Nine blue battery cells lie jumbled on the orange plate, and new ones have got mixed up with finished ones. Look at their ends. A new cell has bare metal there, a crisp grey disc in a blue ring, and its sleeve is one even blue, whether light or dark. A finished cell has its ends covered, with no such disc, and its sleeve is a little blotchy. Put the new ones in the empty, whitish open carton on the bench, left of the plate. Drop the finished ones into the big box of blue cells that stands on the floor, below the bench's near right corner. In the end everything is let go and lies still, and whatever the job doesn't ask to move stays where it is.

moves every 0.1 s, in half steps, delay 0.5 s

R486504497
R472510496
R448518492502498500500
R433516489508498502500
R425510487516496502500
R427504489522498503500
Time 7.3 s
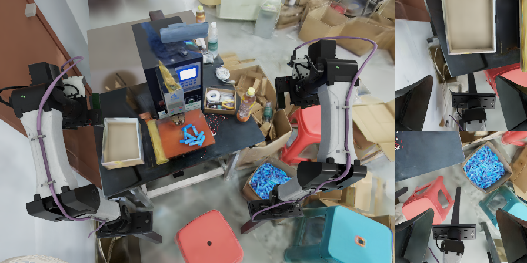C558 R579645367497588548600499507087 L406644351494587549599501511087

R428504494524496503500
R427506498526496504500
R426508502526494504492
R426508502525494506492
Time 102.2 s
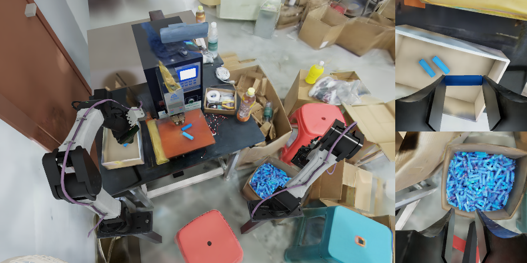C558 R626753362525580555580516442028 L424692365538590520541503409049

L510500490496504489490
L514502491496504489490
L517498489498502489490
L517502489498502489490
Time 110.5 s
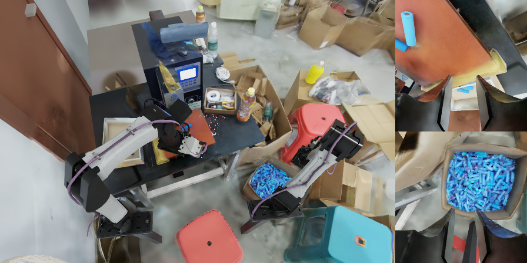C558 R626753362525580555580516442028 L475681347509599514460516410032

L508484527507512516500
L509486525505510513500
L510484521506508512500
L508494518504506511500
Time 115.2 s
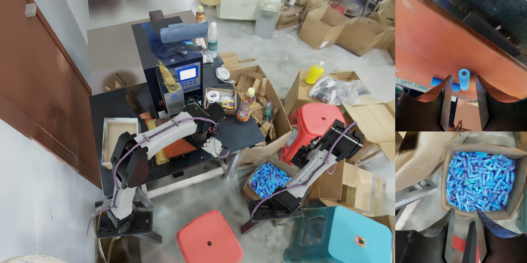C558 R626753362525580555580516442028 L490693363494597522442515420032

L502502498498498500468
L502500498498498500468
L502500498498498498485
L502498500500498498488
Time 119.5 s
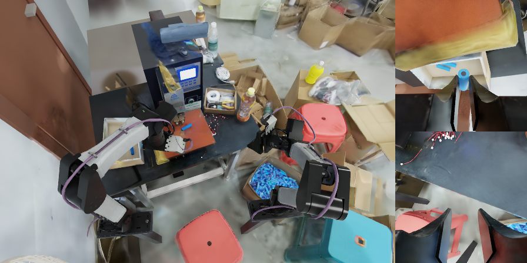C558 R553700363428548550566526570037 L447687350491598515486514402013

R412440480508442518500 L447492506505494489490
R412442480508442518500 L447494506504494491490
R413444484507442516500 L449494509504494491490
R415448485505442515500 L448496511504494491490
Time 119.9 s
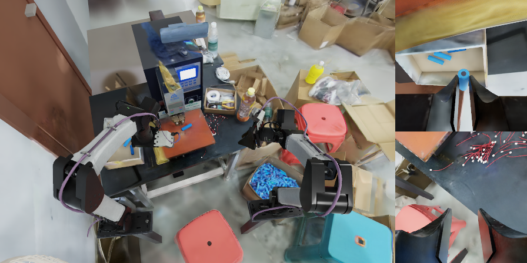C558 R540692363415541533544521587037 L436688353493599513497513401013

R415450487505444515500 L450498513504494491490
R417456487502444517500 L451500518504496491490
R418464491500448516500 L452504522504498493490
R418470498498450516500 L453504524506502493490
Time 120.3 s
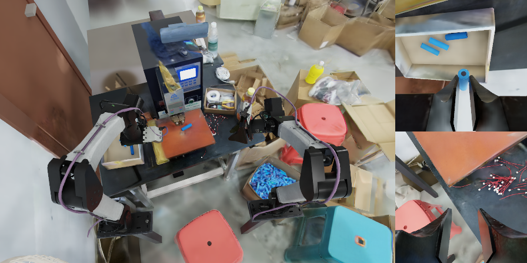C558 R527684364408536511517514597037 L425688354494599513508513401013

R425486505495456513500 L461502526508504494490
R431496513493462513500 L468502525508506494490
R441510517488470509500 L476504523508508494490
R447516519486474509500 L481504522509508496490
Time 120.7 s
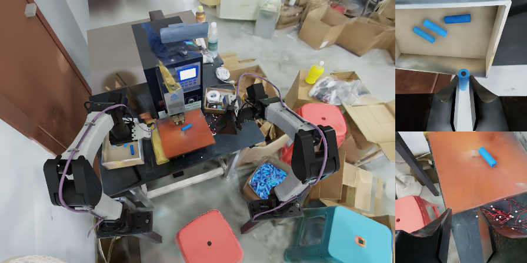C558 R514677368406534489490504599037 L415690355495599511517512402013

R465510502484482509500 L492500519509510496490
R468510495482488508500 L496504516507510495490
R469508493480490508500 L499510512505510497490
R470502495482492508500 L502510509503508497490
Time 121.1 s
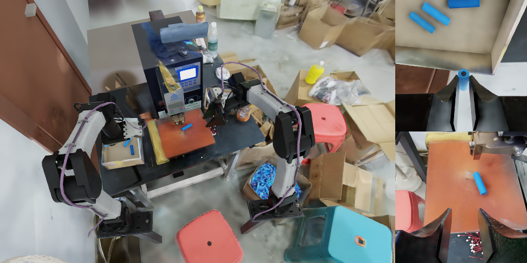C558 R502677375409533473471496596037 L407692357496599511521511403013

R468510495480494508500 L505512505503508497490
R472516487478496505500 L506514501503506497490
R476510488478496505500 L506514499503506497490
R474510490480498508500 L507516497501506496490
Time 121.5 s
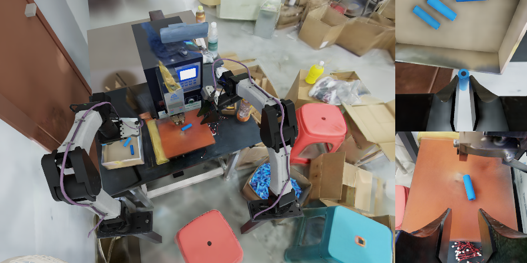C558 R497680381411533468464494593037 L404693359497599513520513403013

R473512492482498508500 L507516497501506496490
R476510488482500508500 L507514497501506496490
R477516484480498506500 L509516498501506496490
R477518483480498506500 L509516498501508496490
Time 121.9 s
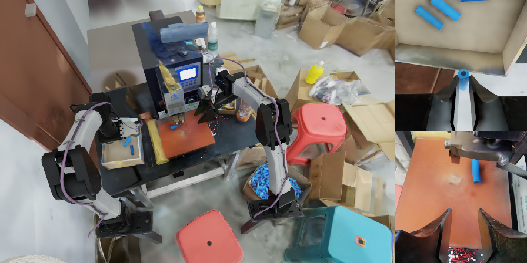C558 R495682381412533466462495592037 L404694360496599514520514403013

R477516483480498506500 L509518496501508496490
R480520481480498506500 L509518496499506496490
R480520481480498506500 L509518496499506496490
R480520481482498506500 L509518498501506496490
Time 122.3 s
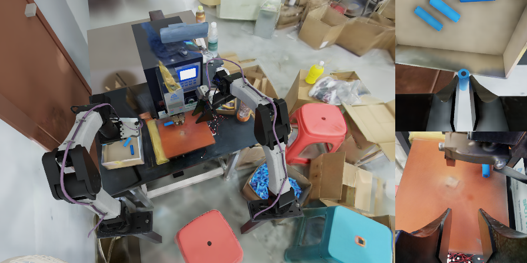C558 R493682382412533466462494592037 L403696360496599514520515403013

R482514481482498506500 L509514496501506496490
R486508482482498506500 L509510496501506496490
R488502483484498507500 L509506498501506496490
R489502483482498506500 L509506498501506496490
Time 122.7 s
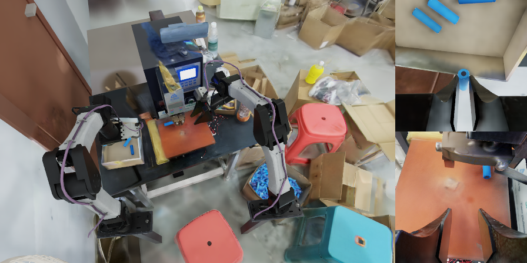C558 R491684381412533466462495592037 L403698360496599514519514403013

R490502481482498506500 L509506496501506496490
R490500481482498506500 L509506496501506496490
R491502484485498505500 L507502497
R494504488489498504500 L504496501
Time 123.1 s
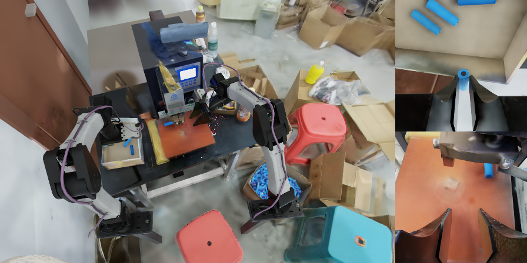C558 R490686381412533465462496592037 L403698360496599514519514403013

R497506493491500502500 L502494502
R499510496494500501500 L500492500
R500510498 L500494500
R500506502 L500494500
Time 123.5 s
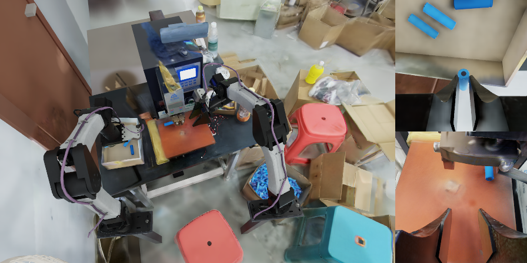C558 R489685379411529464462498592037 L404700360499599513517513402013

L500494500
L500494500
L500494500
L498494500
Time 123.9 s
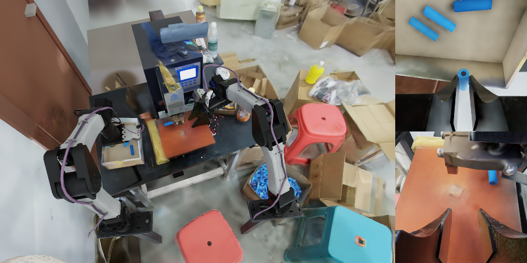C558 R489685378411527463462501592037 L405700360499599513517513402013

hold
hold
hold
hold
